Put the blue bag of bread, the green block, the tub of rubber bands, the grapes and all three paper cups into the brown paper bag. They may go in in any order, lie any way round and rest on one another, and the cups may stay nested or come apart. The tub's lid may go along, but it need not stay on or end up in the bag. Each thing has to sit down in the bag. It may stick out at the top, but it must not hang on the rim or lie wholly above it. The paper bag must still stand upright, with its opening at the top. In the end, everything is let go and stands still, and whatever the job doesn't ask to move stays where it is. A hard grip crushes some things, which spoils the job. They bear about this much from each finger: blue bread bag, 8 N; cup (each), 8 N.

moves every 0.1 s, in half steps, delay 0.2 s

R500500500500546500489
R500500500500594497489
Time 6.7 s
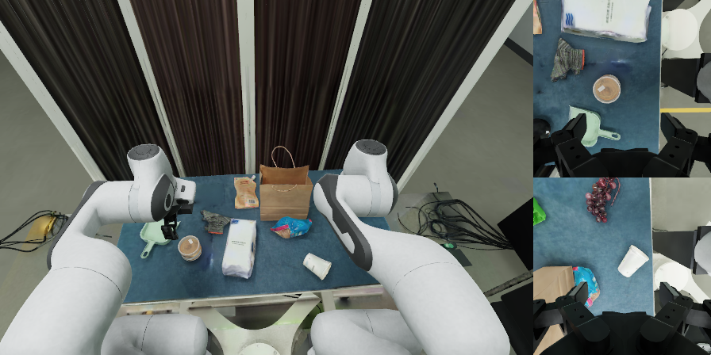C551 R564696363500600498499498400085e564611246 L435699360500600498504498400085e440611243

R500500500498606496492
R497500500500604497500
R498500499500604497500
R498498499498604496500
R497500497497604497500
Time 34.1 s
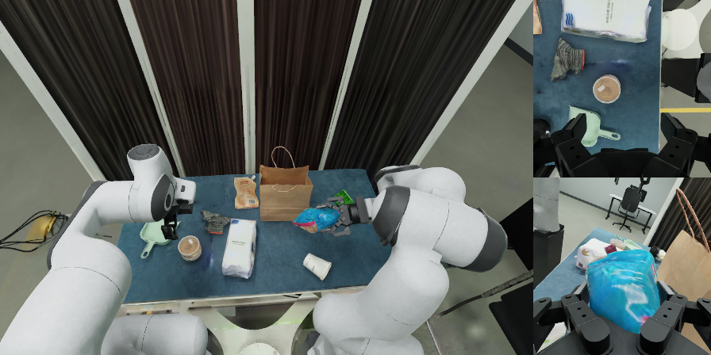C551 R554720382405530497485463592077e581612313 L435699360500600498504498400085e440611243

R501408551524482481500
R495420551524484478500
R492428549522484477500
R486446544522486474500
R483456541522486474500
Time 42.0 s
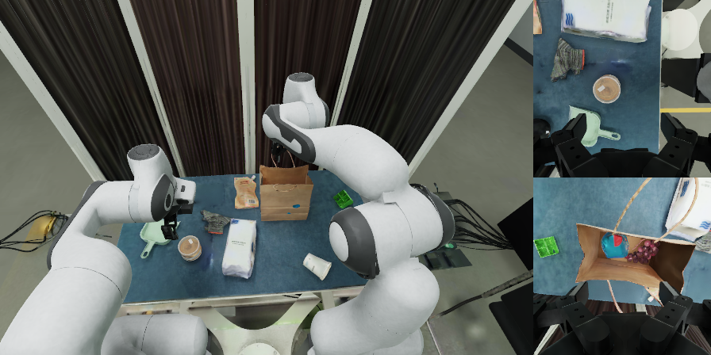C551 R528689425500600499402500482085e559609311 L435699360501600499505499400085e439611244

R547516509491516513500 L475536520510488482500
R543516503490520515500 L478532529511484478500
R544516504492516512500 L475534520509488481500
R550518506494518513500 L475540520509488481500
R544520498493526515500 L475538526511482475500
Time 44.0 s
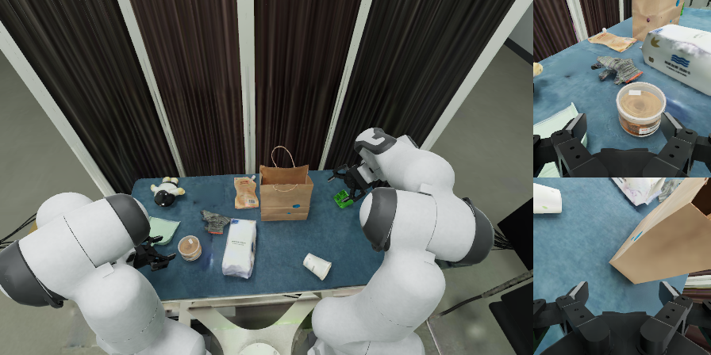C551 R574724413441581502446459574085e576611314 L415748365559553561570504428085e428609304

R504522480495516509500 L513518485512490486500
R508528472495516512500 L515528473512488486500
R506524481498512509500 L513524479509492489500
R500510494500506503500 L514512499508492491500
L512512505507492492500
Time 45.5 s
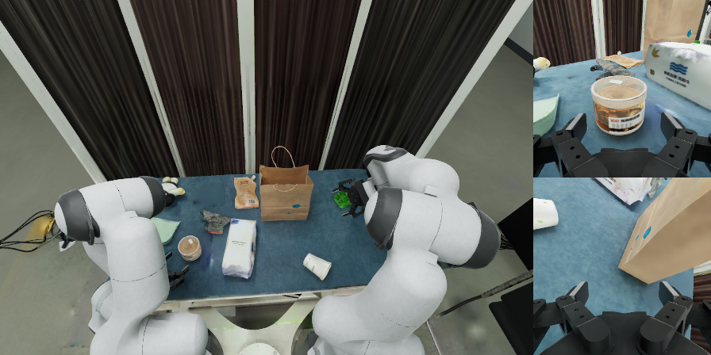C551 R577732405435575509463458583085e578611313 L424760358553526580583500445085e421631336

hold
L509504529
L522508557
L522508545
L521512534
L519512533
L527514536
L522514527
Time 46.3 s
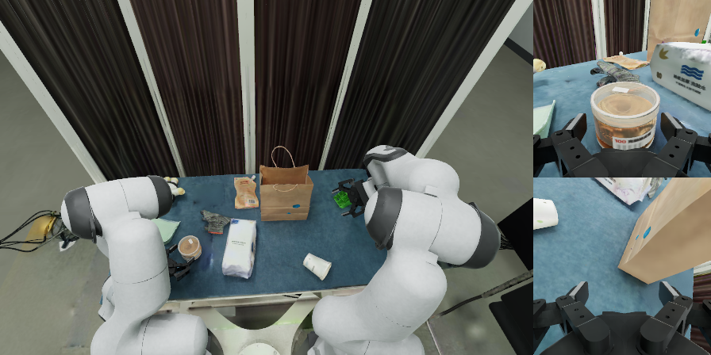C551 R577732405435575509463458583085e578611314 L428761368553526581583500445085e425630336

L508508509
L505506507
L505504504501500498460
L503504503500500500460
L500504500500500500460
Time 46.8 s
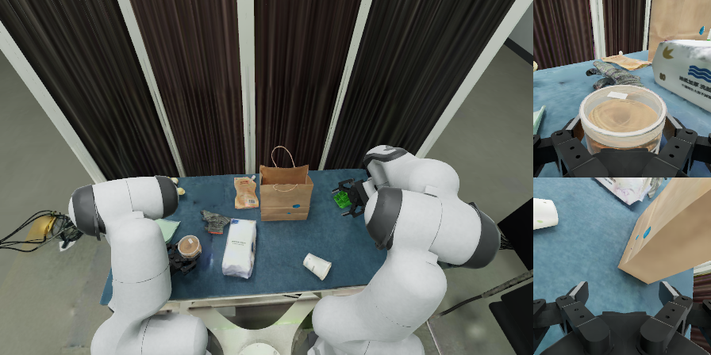C551 R577732405435575509463458583085e578611314 L432763373553526580583500445083e427631338

L498504499500500500460
L502484504496502499460
L503464508491502498490
L514440533481504494490
L524434552475506489490
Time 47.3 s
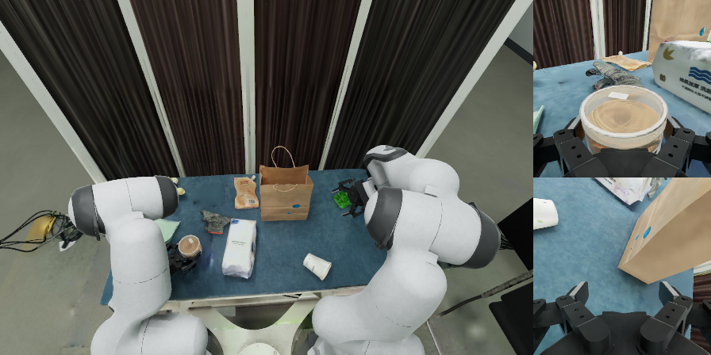C551 R577732405435575509463458583085e578611314 L432762374554527580583498444082e428629335

L527450563471508491490
L524468561471508491490
L517482544478506494490
L520482547478504494490
L524482552474504493490
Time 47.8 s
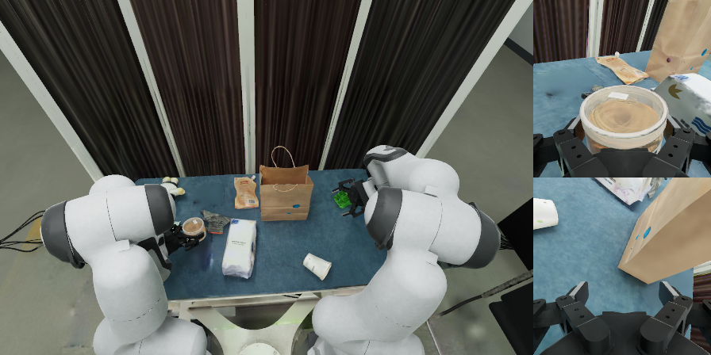C551 R577732405435575509463458583085e578611314 L437749388560540569579479443082e434613316

L525480551477506496490
L522480551477504499490
L523480547473502498490
L526476549477502499490
L528476550476502503490
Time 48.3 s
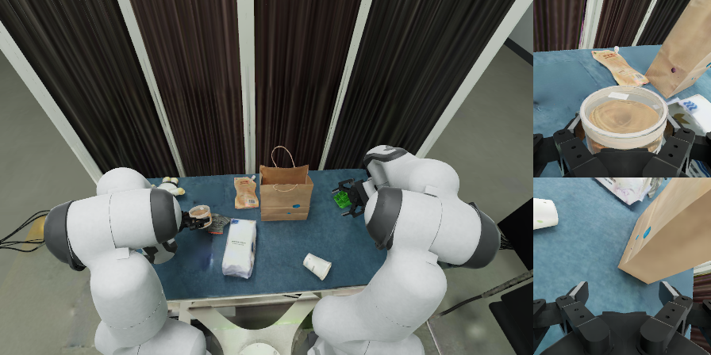C551 R577732405435575509463458583085e578611314 L442745400564551558577464447082e437612314

L529480543473502503490
L527476545476502503490
L535468549474502506490
L539466547467502511490
L552448556466500515490
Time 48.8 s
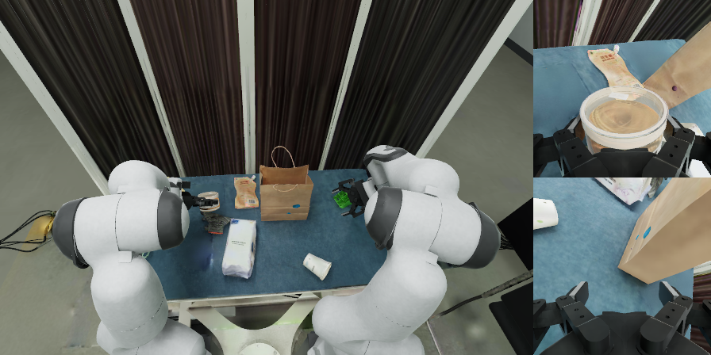C551 R577732405435575509463458583085e578611314 L450738413563564544577454456082e442611313

L552444550464498517490
L552440532466498518490
L553430527466498518490
L561420515467498519490
L560418507467498519490
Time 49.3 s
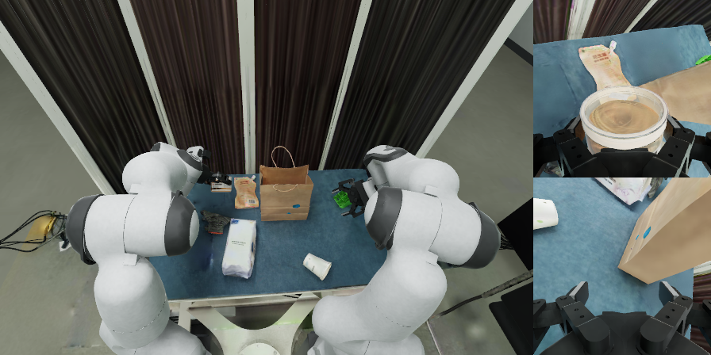C551 R577732405435575509463458583085e578611314 L464724425552582522584454472082e446611312

L564416497470496519490
L563418491472496520490
L568424485475494523490
L574428482476494522490
L568448482480494520490
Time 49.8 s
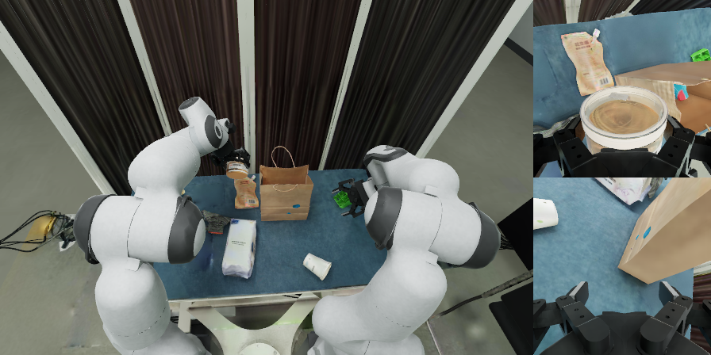C551 R577732405435575509463458583085e578611314 L481703426536593500592464486082e450611311

L557466483484494518490
L551474484487494518490
L535482488492498512490
L539488492492498512490
L549496489490494515490
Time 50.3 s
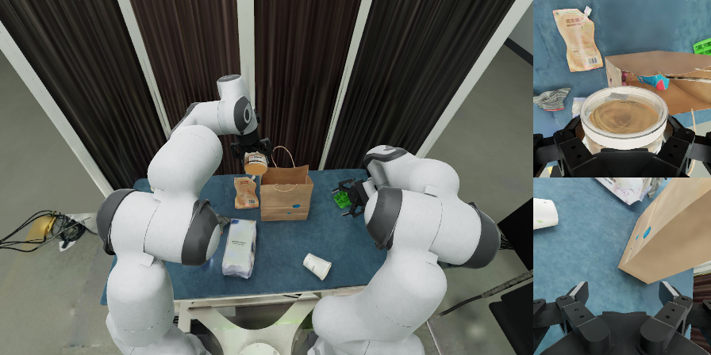C551 R577732405435575509463458583085e578611314 L498691421521597487597478496082e457614313

L566494488489494519490
L548492494493498515490
L525498498494498510490
L521502503495496509490
L533504502496498510490
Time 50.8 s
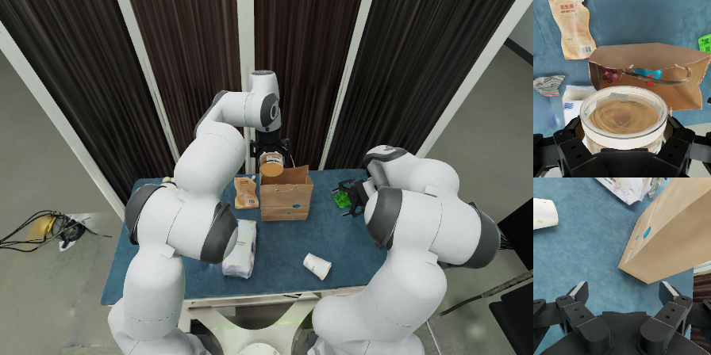C551 R577732405435575509463458583085e578611314 L511690419510598481599490501082e465619318

L530504502498498509490
L516500500498498506490
L511498499496498505490
L513500500496498505490
L514502502498500506490
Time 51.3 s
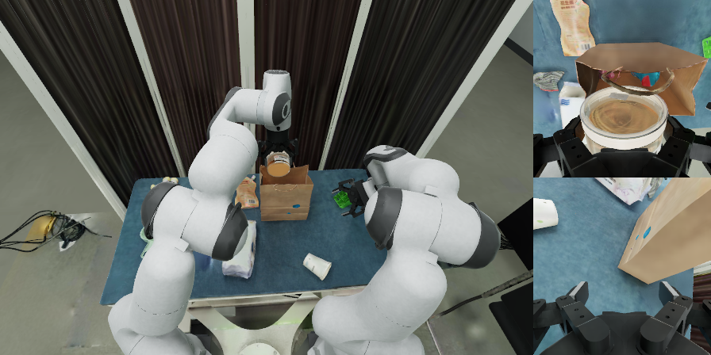C551 R577732405435575509463458583085e578611314 L517691419505598478600496504082e469624322

L513500500
L513500498499498504490
L507500498
hold
hold
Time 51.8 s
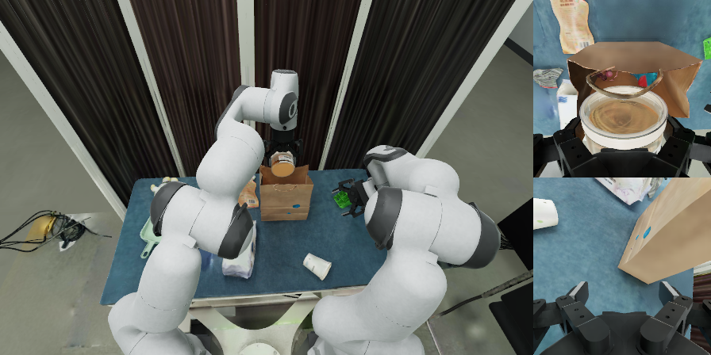C551 R577732405435575509463458583085e578611314 L521691419502597477600499505082e472627324

hold
hold
hold
hold
hold
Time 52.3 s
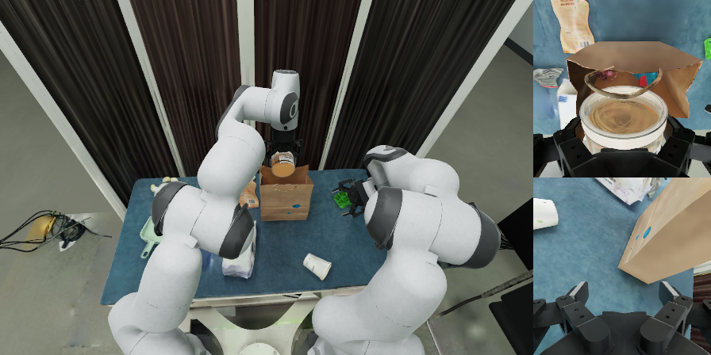C551 R577732405435575509463458583085e578611314 L521691419501597477600500505082e472627325

L499520504497504500490
L499542507497506500490
L501566508500504500490
L503572505504504501490
L501554498
L500552500504502501490
L499560504507502501490
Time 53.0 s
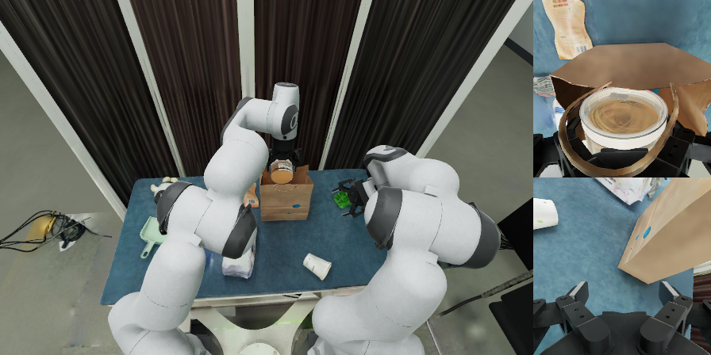C551 R577732405435575509463458583085e578611314 L521704420499597477600501501082e474629326

L499560502507502501490
L503562497507504501490
L501560498507504501490
L498552499
L498542499504502501490
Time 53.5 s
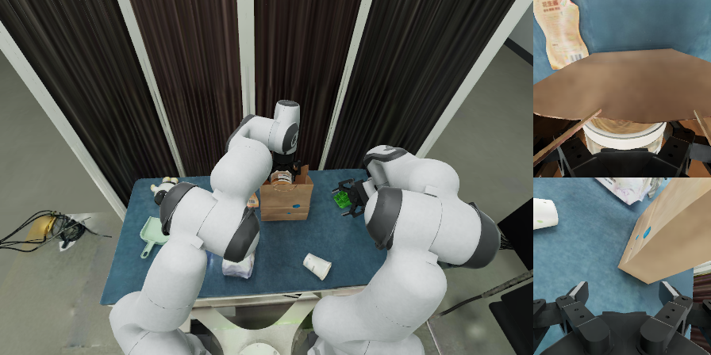C551 R577732405435575509463458583085e578611314 L521719421497598482600502499082e475629325

L500530500
L500528497504502501490
L500526497
L497520497502500501514
L498514499
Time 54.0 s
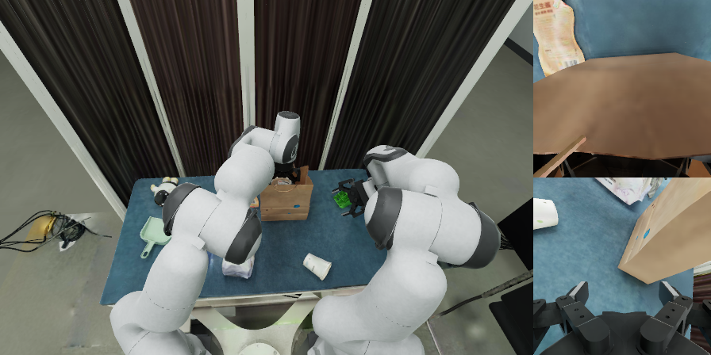C551 R577732405435575509463458583085e578611314 L521727420497599486600503498082e477629324

hold
hold
L500482500
L499462502
L498430499
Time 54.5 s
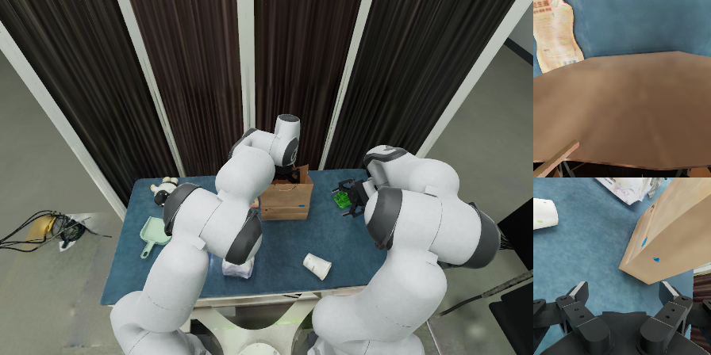C551 R577732405435575509463458583085e578611314 L521729420496599486600503498085e476629324

L498418499
L501412498503500500500
L504412501507500498500
L507412492511500496500
L507412485511500496500
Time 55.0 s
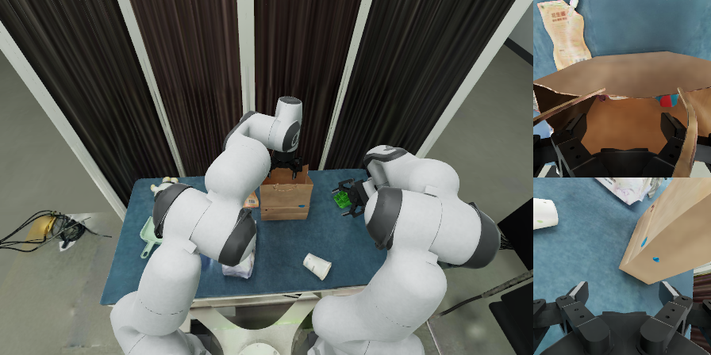C551 R577732405435575509463458583085e578611314 L521709421497599488600503498085e473624320

L510424461513500498500
L510434445513498498500
L506468460508500499500
L498496490
L496514510
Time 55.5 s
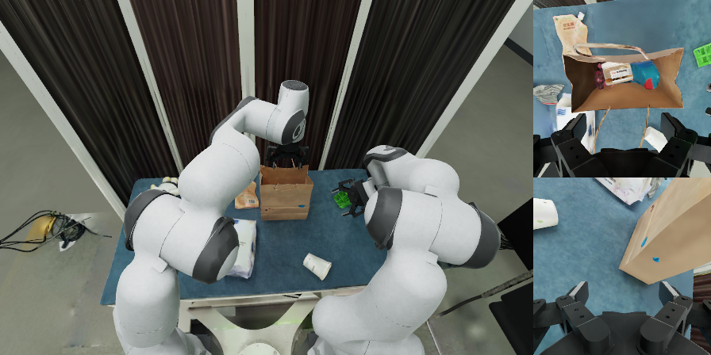C551 R577732405435575509463458583085e578611314 L524688413500600499600500498085e466615310

L503508505
L504496498
hold
hold
hold
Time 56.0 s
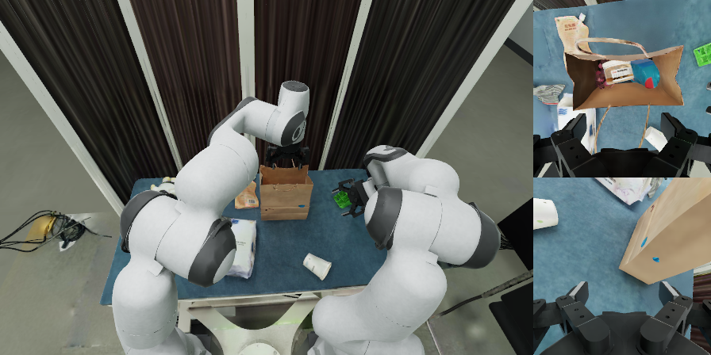C551 R577732405435575509463458583085e578611314 L524688413500600500600500498085e465614308

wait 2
R505504510505490494500 L471502491498496499500
R510508516513482488500 L442504481498492499500
R511510520512484486500 L433502479498492499500
R511512515510484488500 L439500479498492499500
R514510515510482488500 L443504480497492500500
R513510519510484485500 L432506478497492500500
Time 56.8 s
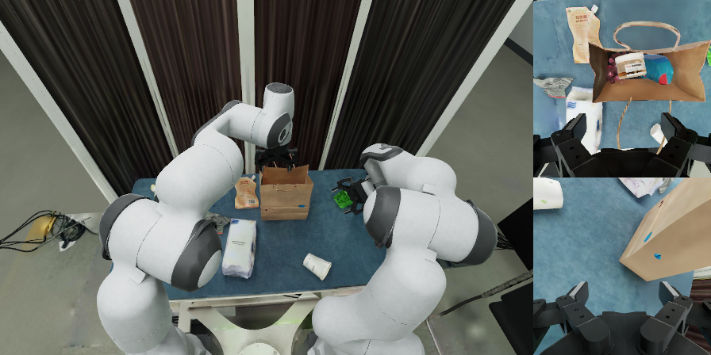C551 R578734408439579508451455575085e578612315 L513689409501600498600499503085e458610304

R506506511506490490500 L455502485
R506506511505488491500 L459500483499494502500
R512508513509484489500 L449504482497492503500
R514510520510482488500 L427504477497490500500
R505506512505490491500 L451500484
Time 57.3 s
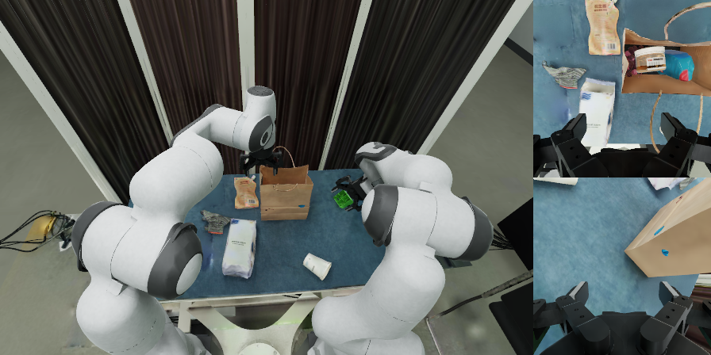C551 R581736412446584507437455563085e578613317 L500690405501600496600500510085e451607299

R508506512505490491500 L459502483500496500500
R514506515508484488500 L452506482497494503500
R513510519509480487500 L427504477496490502500
R507506514505488491500 L451498484498494499500
R508506512505488491500 L459500483498496499500
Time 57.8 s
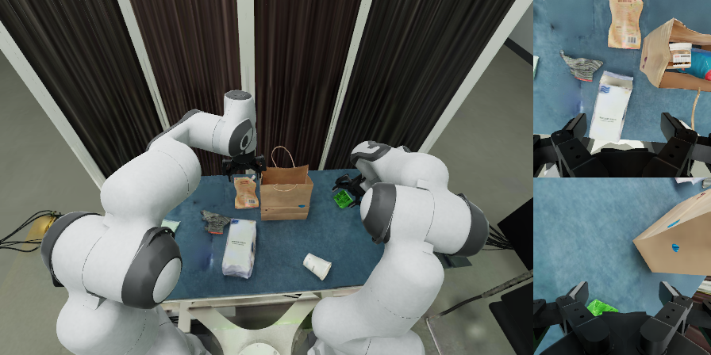C551 R584738415454588506425457550085e578614319 L485691400501600493599500517085e443605294

R512506513506482490500 L452504482497494503500
R513510519507482485500 L427504477496490502500
R507508514505490491500 L452498482
R506506511505488491500 L460502482499496502500
R511506512505482491500 L452504479497494503500
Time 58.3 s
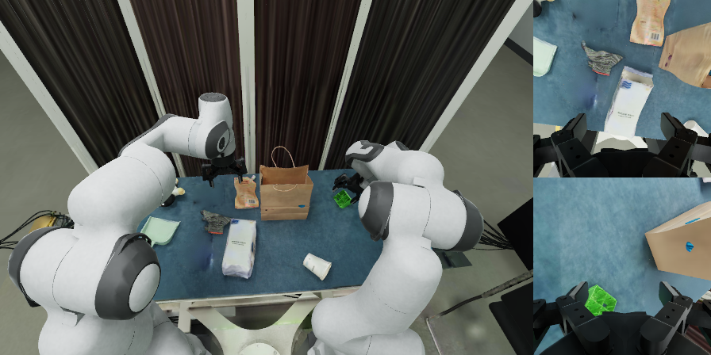C551 R586740419461592505415462536085e578616322 L470691396502600491597500524085e436604288

R513510519506480487500 L430504474497492500500
R507508514502488491500 L450498481
R508506512502488491500 L458500482500494500500
R512506513505482488500 L452504479497492503500
R513510519506480487500 L430502471499492502500
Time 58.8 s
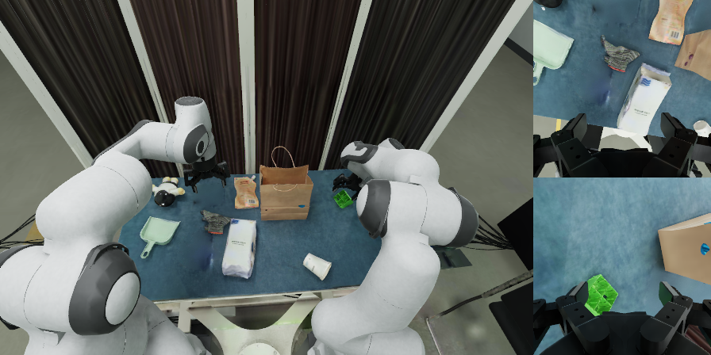C551 R588741422468595504408468523085e578617324 L458691391503599489596500528085e431604283

R506508511504488493500 L455498479
R508506512502486491500 L462500480500496500500
R514504515504480490500 L453504478499492502500
R511508520503480487500 L431502469499490502500
R508508512502488491500 L454498476
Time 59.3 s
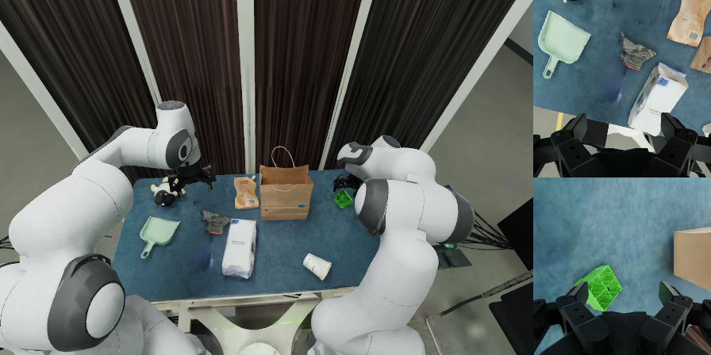C551 R590743425476597503403476505085e578619327 L445692386503599488594502535085e426604277

R511504512502488491500 L462500477499496502500
R512504516501482490500 L454504474500494503500
R514506523502478489500 L434500464502492501500
R507506514501488493500 L457496473
R509506511502488491500 L463500476500496500500
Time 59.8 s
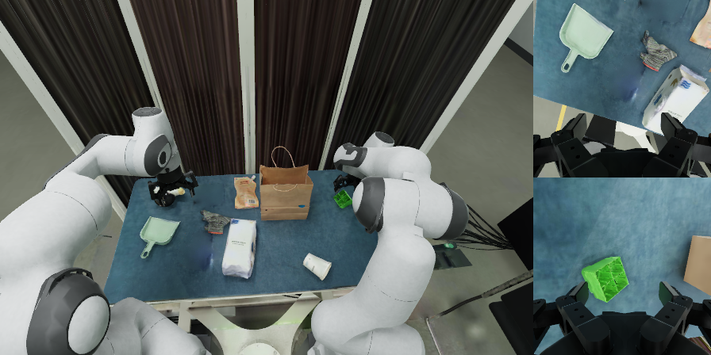C551 R593745429485599502402485488085e578621330 L431692379503599488591502541085e422605269

R511508512502480489500 L455502472500494503500
R511512518500478487500 L435500459502492501500
R508508512501488493500 L457496470
R508514509501488493500 L465498473502496501500
R506524505501482490500 L458500469500494503500
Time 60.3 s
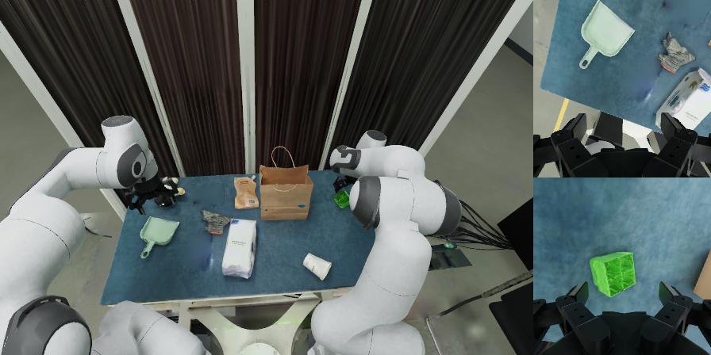C551 R595747433493600500404493473085e577623333 L418692371504599490589501546085e419608259

R505536510499478486500 L439498455502492501500
R503522508499486492500 L459496467
R503502505 L467498471503496503500
R504492501 L461498466502492504500
L443494450503490503500
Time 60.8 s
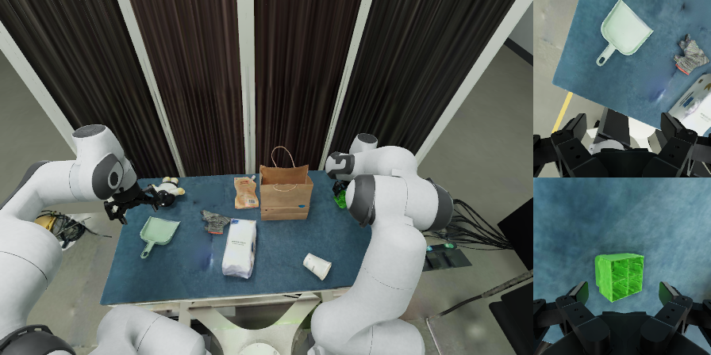C551 R596753434500600499408500460085e577626337 L407691363504600491586501551085e418611250

L463496463
L471498469503496503500
L463498463505494504500
L450492448506492502500
L466496460
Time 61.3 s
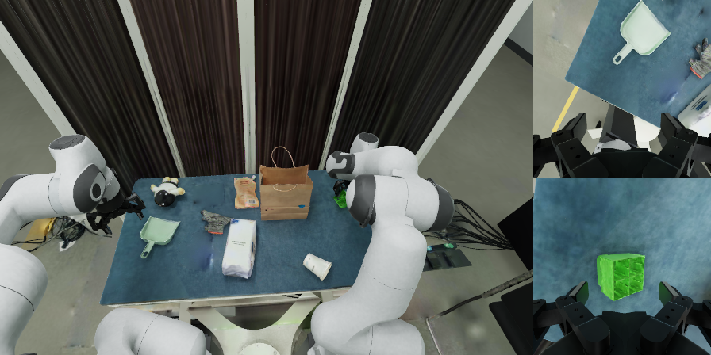C551 R596753434500600499408500460085e577626336 L397690354502600494583502556085e419615241

L478498476502498501500
L482498481502496504500
L477496472503496503500
L481498473504498501500
L486500483
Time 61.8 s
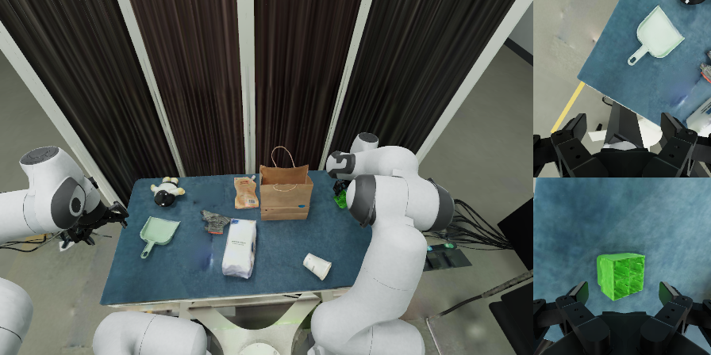C551 R596753434500600499408500460085e577626336 L389689346501600498580500560085e422619233

L488500487502498501500
L491498487
L491498487
L491498487500498503500
L489500488
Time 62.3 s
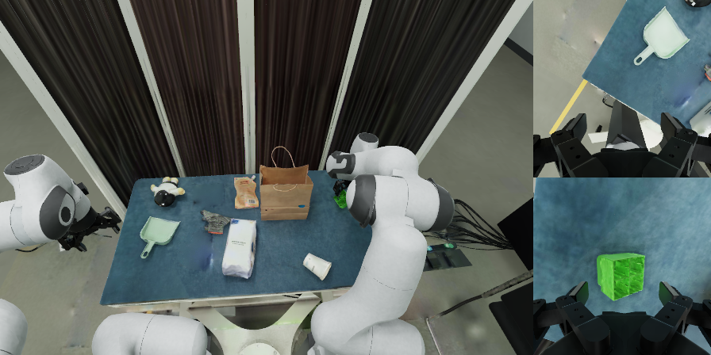C551 R596753434500600500408500460085e577626336 L385688342501600500579499561085e424622228

L495500490
L497500495
hold
hold
hold
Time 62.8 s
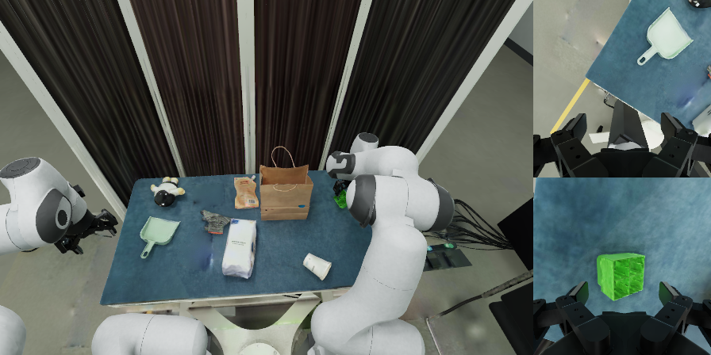C551 R596753434500600500408500460085e577627337 L384688340500600500579500562085e424623227

R502530504
R505558507
R503572508
R505558507
R502530504
R500520503
R500514503
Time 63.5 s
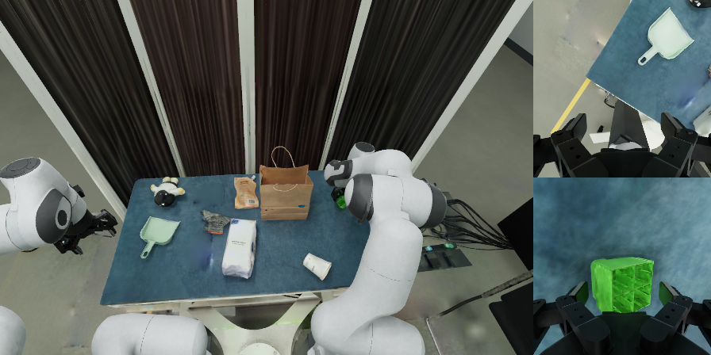C551 R596766435500600500408500460085e578632342 L384688340500600500579500562085e424623227

R502512504
R503508503500500500460
R503504503500500500460
R502502501500500500460
R499502502500500500460
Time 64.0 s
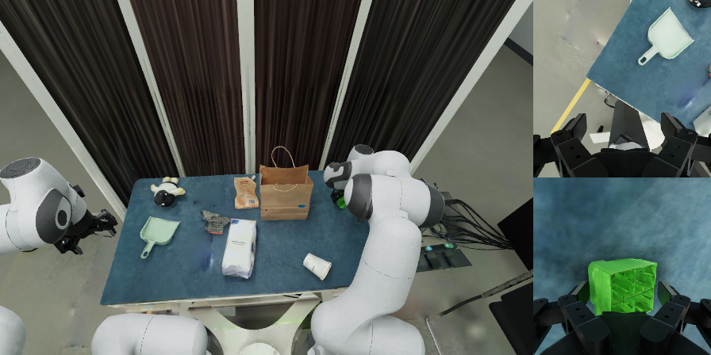C551 R597768435500600500408500460077e579634343 L384688340500600500579500562085e424623227

R498502496498500499460
R498500499500500500460
R498478499498500499460
R496456499
R483422496497504500490
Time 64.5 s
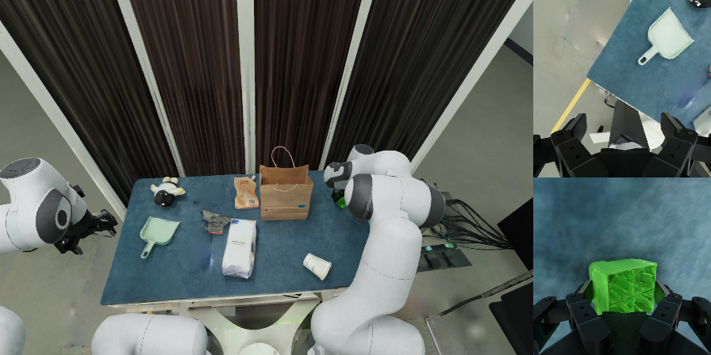C551 R596767435500600500408500460070e579633342 L384688340500600500579500562085e424623227

R468408494496508502490
R457400492494510500490
R454402492494510500490
R454402489494508500490
R457400489494510500490
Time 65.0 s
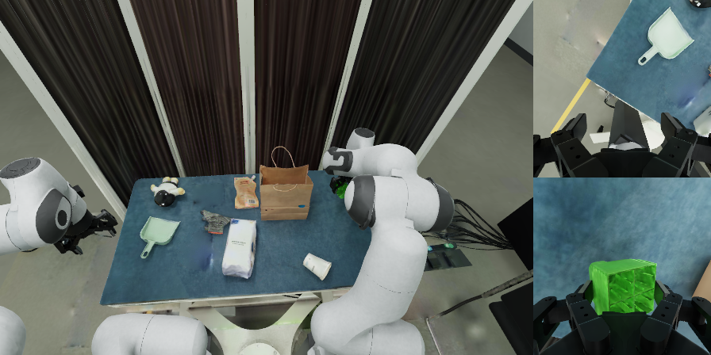C551 R590745434499600498406499465070e575623333 L384688340500600500579500562085e424623227

R458398490494510500490
R456398493495510503490
R453402493493510502490
R450404494493510499490
R436410495493510499490
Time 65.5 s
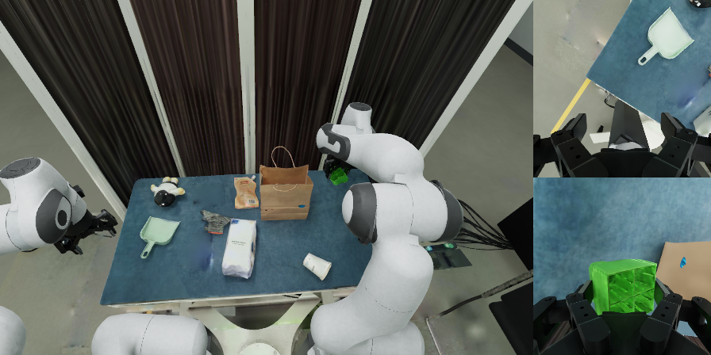C551 R578718432498600494404496474070e569615323 L384688340500600500579500562085e424623227

R427416492493510499490
R433442489494510498490
R438464489497510497490
R441476486497508497490
R464482490
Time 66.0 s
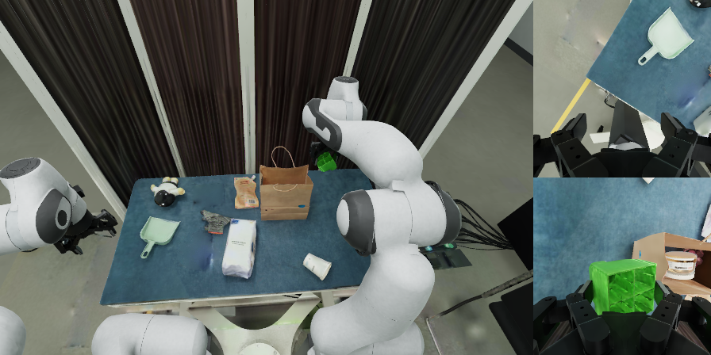C551 R560698430498599490402496483070e565612318 L384688340500600500579500562085e424623227

R459488486500506497490
R450496481503508497490
R434498475503506497490
R455496482503506497490
R474502491504506498490
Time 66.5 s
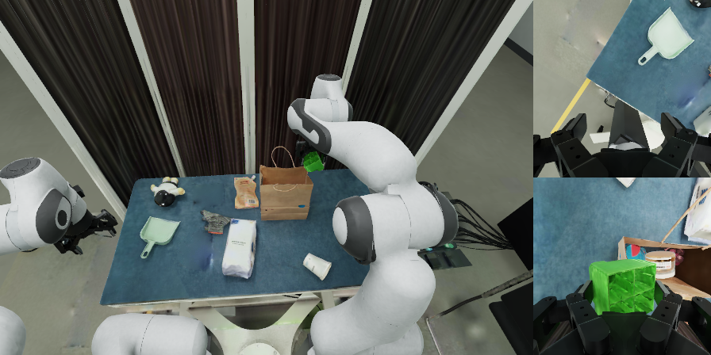C551 R546694426499599490401498489070e562611315 L384688340500600500579500562085e424623227

R473508495507506498490
R464506490507504498490
R471502491
R485502495503504500490
R489504498
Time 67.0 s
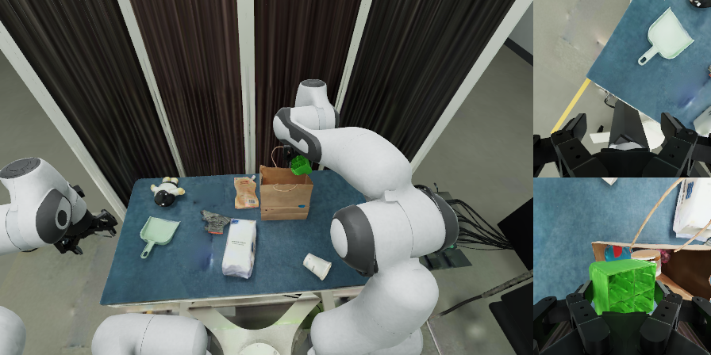C551 R537695423500600494400499493070e560609310 L384688340500600500579500562085e424623227

R484504497
R483500496501502498490
R487500497
R488502495504502498490
R493502499
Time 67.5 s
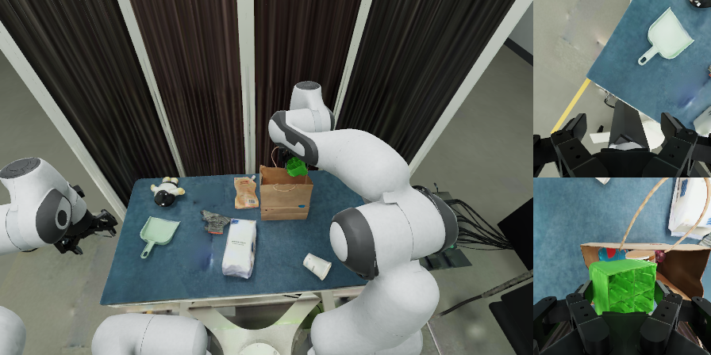C551 R533696422500600495400500495070e559608309 L384688340500600500579500562085e424623227

hold
hold
hold
hold
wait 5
R500522500
